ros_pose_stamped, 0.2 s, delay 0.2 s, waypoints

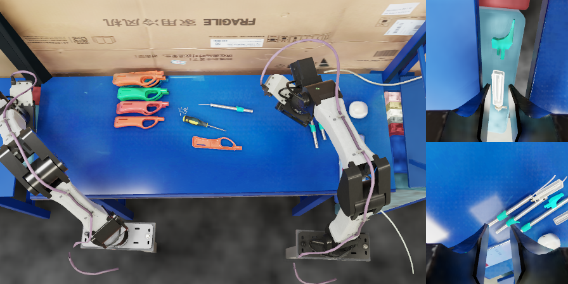R 356 -200 101, 20 15 -97, 87 -47 11, 27. L 316 628 -13, 36 16 -92, 8 -99 -14, 23. Camera -79 32 1326, 27 1 -96, 5 -100 0
right_pose: {position: {x: 0.3557, y: -0.2002, z: 0.1011}, orientation: {x: -0.849, y: -0.513, z: -0.125, w: 0.011}}
right_gripper: {position: 0.0271}
left_pose: {position: {x: 0.3162, y: 0.6276, z: -0.0127}, orientation: {x: -0.979, y: -0.024, z: -0.188, w: 0.078}}
left_gripper: {position: 0.0226}

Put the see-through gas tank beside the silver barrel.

right_pose: {position: {x: 0.3540, y: -0.2045, z: 0.1021}, orientation: {x: -0.855, y: -0.502, z: -0.128, w: 0.012}}
right_gripper: {position: 0.0277}
left_pose: {position: {x: 0.3135, y: 0.6278, z: -0.0190}, orientation: {x: -0.979, y: -0.026, z: -0.182, w: 0.083}}
left_gripper: {position: 0.0000}
